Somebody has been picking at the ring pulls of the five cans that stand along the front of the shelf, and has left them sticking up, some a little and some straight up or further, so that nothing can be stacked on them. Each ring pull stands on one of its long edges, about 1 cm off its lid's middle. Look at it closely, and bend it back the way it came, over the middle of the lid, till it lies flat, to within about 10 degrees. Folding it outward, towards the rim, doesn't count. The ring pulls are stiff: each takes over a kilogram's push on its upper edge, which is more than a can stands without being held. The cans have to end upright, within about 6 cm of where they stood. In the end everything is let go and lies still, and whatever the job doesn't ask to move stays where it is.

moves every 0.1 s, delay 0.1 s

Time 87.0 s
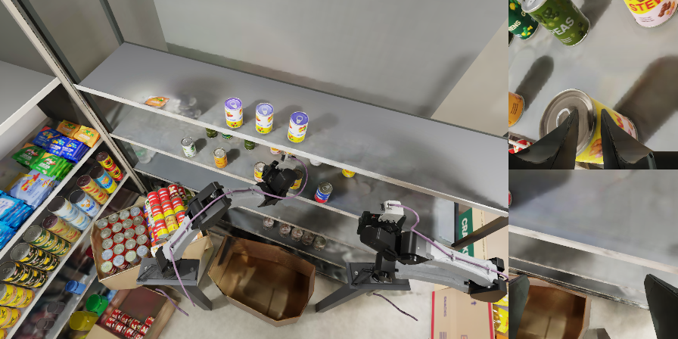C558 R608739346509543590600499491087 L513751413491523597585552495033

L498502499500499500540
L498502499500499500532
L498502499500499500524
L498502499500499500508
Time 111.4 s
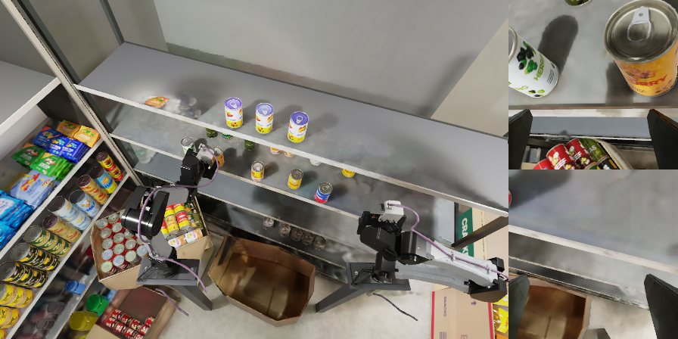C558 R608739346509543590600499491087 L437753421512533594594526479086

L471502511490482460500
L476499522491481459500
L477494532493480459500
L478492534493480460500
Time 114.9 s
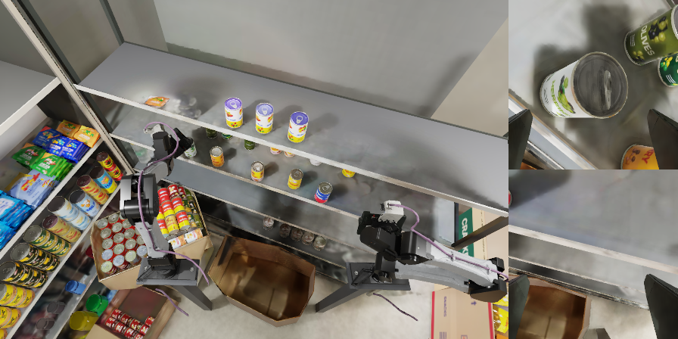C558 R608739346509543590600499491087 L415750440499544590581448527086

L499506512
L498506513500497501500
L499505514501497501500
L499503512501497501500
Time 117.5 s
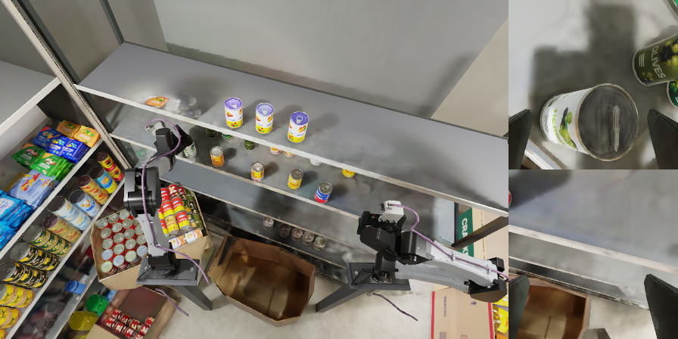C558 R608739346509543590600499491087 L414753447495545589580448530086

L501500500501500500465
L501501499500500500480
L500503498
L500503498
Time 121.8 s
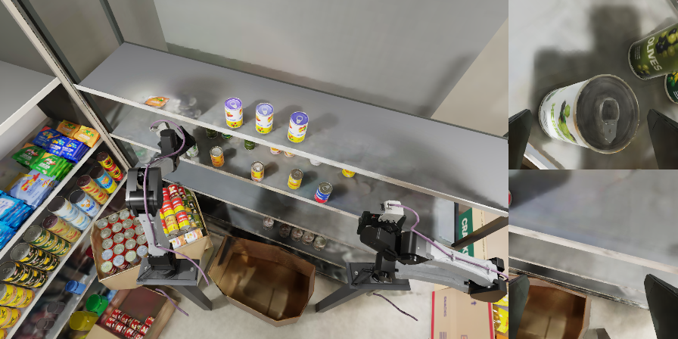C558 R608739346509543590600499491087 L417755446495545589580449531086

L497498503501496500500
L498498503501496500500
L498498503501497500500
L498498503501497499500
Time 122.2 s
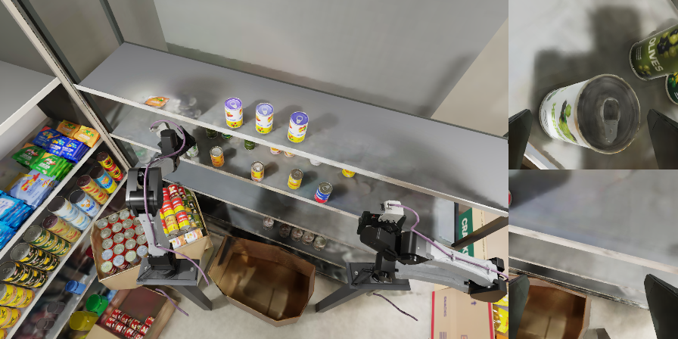C558 R608739346509543590600499491087 L417755446495545589580449531086

L497497503501497499500
L497497503501497499500
L497497503502497499500
L497497503502497500500
L497497502501497500500
L497497502501497499500
L497497502501497499500
L497497503502497499500
L497497503501497499500
L497497502501497500500
L497497502501497500500
L497497503501497500500
L497497503502497499500
L497497503502497499500
L497497502501497499500
L497497502501497499500
L497497502501497499500
L497497502501497500500
L497497502501497500500
L497497502501497500463
L497497502501497499463
L497497502501497499478
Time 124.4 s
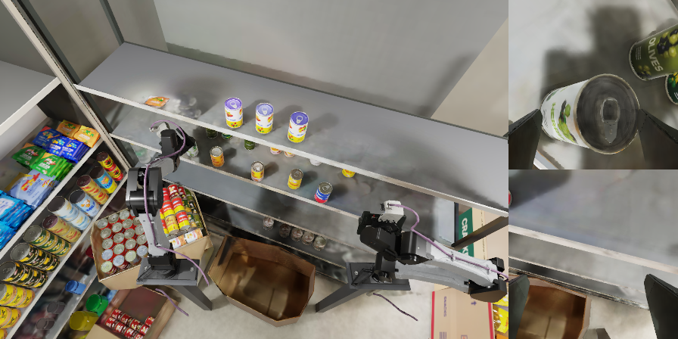C558 R608739346509543590600499491087 L418755446495545589580448531050

L497498502
L497498502
L496498502
L496498502
L496498502501498501461
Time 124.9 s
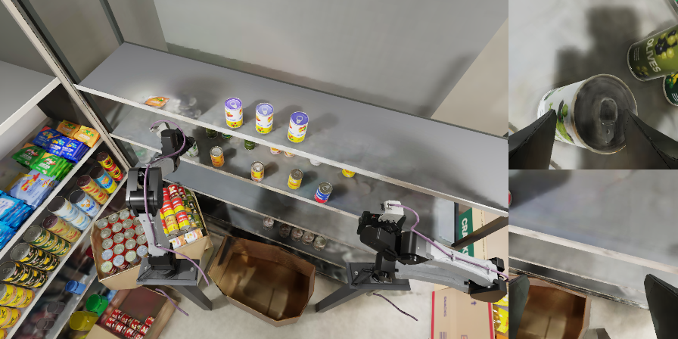C558 R608739346509543590600499491087 L418755446495545589579448531049

L496498502501498501461
L496501500500498501472
L497506498498498501494
L497507497497499501500
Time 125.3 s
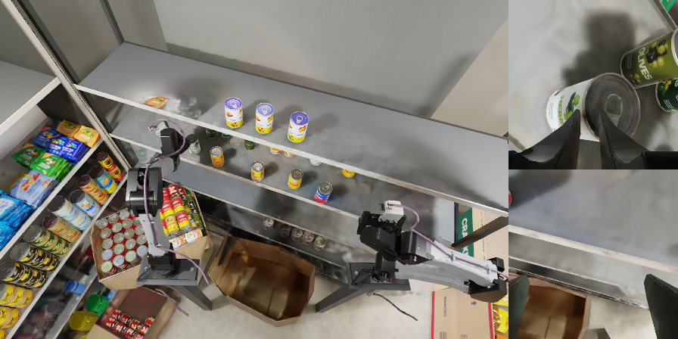C558 R608739346509543590600499491087 L417752448494542590579446530013

L497507497497499501500
L497507497498499501500
L497507497498499501540
L497507497497499501540
L497506498498499501540
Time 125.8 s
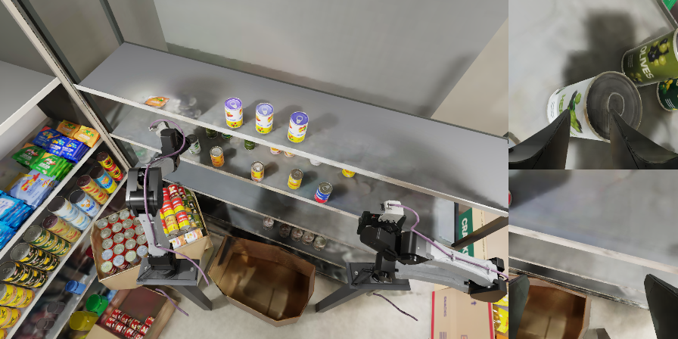C558 R608739346509543590600499491087 L417753447494544590579447531052

L497502500499499501535
L497501500500499501527
L497501500500499501511
L497501500
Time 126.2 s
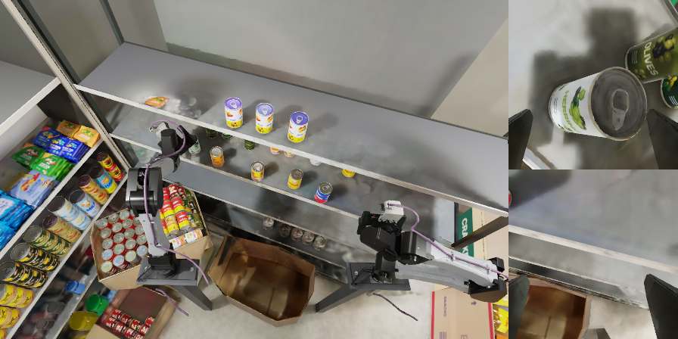C558 R608739346509543590600499491087 L417754447494544589579447532086

L497501500
L497501500
L497501500
L497501500
L498501501
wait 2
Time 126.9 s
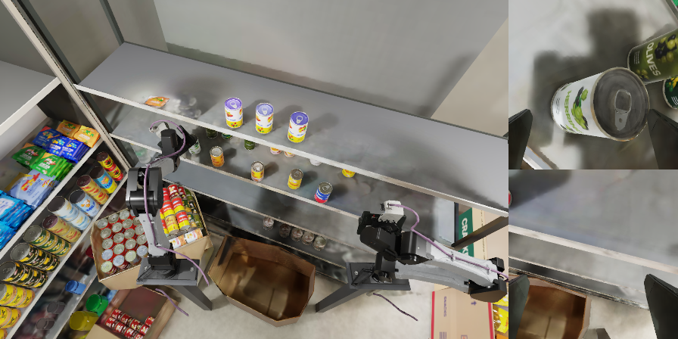C558 R608739346509543590600499491087 L417754447493545589579448532086

hold
L500498501
L500498501
L500498501
L500498501
hold
L500498501
L500498501
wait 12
L503489497504500500500
L505478493508500501500
L508481468507502503500
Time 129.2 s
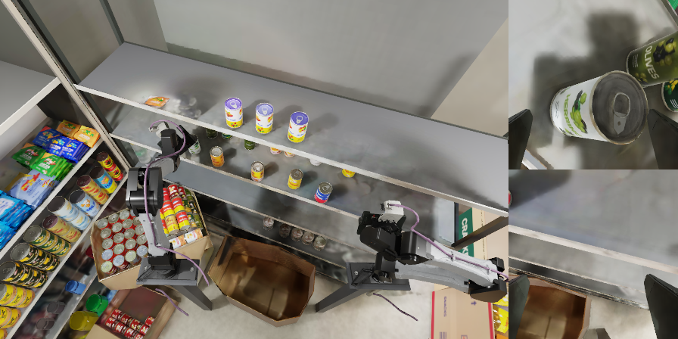C558 R608739346509543590600499491087 L417753447492541591579447531086

L511484443505504505500
L517478434503511516500
L521475435501517525500
L526474445500523533500
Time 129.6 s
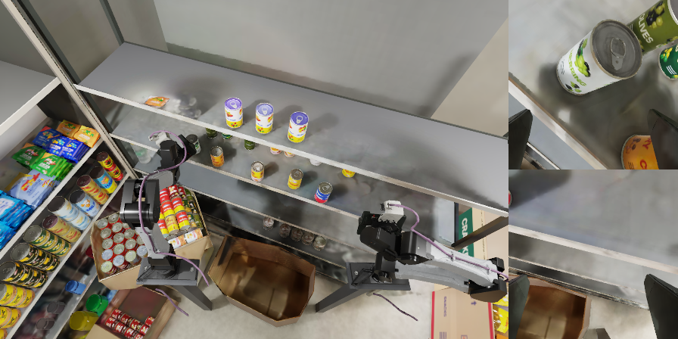C558 R608739346509543590600499491087 L423747427497538592589459520086

L527478451498526537500
L523486463497524534500
L519492470497521530500
L512496479498516522500
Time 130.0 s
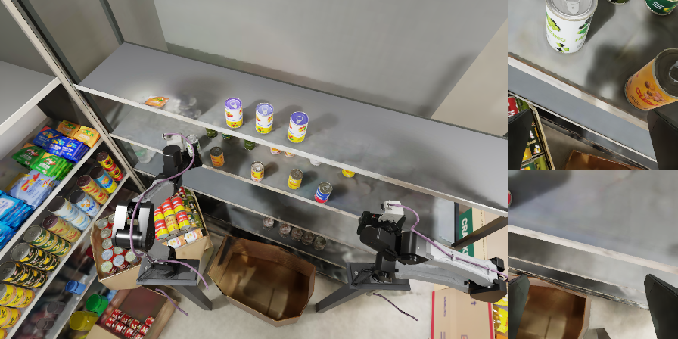C558 R608739346509543590600499491087 L430742417506542590599486500086

L508496484499511516500
L503495489500507510500
L502495492501504505500
L501495494501502503500
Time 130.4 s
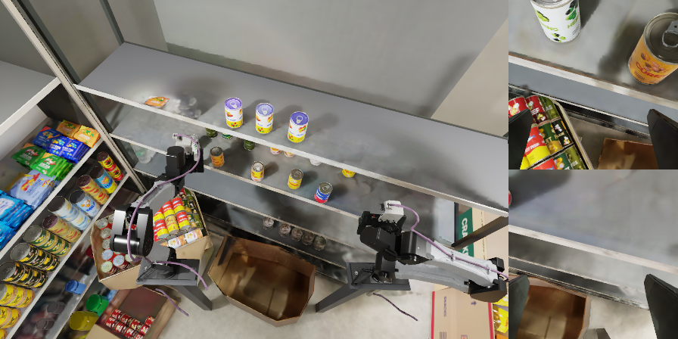C558 R608739346509543590600499491087 L432742414508545589600499492086

L502496494
L502495494
L502495494
L501495494
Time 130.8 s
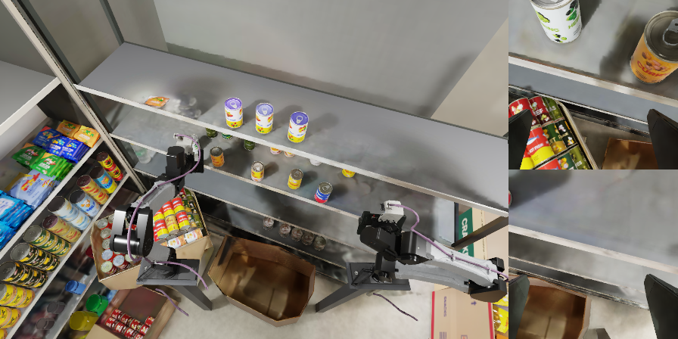C558 R608739346509543590600499491087 L432742414508545589600500491086

L501495494
L501495494
L501495494
L501495494
L502497495
L501501496
L501505496
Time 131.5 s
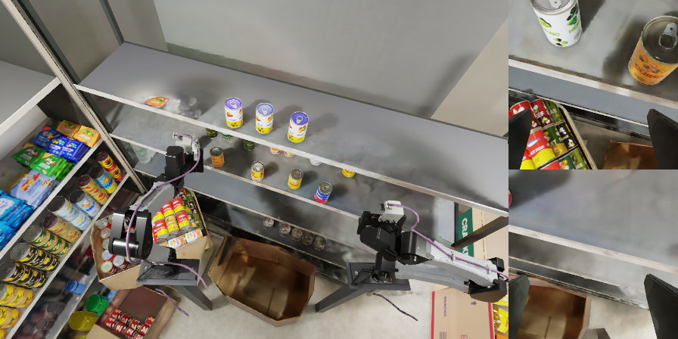C558 R608739346509543590600499491087 L432740414508543590600500491086

L500505497
L500505497
L500505497
L500504497
L500505497
L500505497
L500505497
L500504497
L500504497
L500503498
L500503498
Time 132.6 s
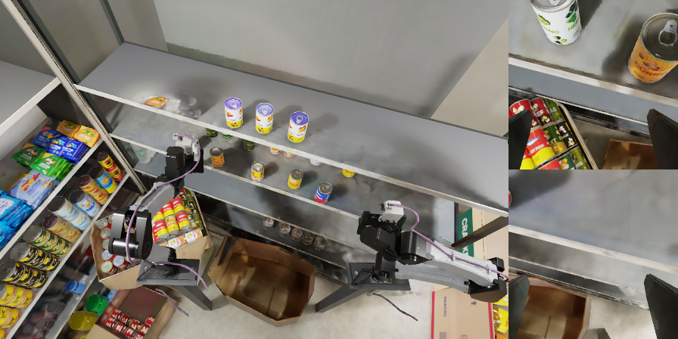C558 R608739346509543590600499491087 L432741413508544590600501490086

L500503498
L500503498
L500503498
L500502498
L500502499
L500501499
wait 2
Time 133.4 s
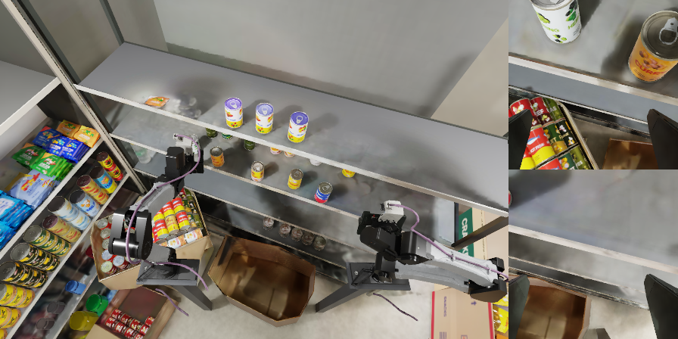C558 R608739346509543590600499491087 L432741413508544589600501490086

hold
hold
hold
hold
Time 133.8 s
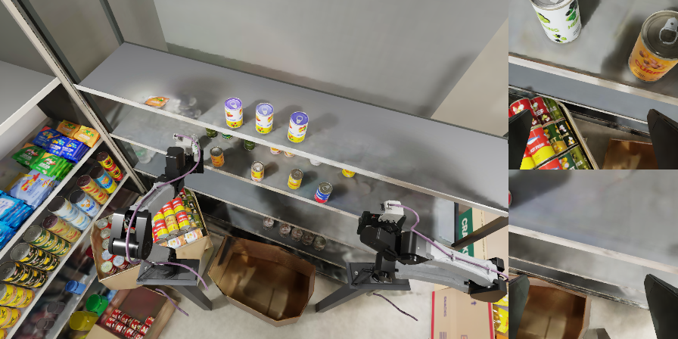C558 R608739346509543590600499491087 L432741413508544589600501490086

done
